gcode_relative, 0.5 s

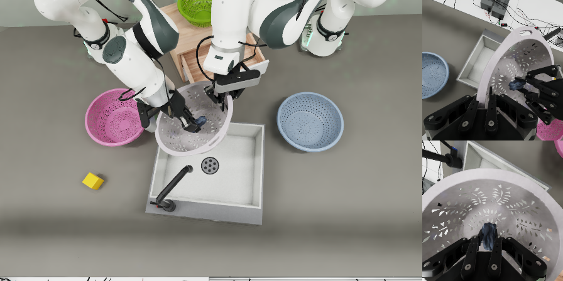R 515 -53 269, 15 43 -89, -88 -35 -32, 33. L 465 45 305, 34 -3 -94, 31 -94 15, 16. Camera 843 23 1026, -34 -3 -94, 1 100 -4

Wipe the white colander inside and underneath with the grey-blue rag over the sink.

T1 G91 G1 X-41.6 Y0.4 Z-30.9 A-0.2 B-0.1 C-0.1 S0.3
T2 G91 G1 X-0.3 Y0.1 Z-1.2 A0.0 B0.0 C0.0 S0.1
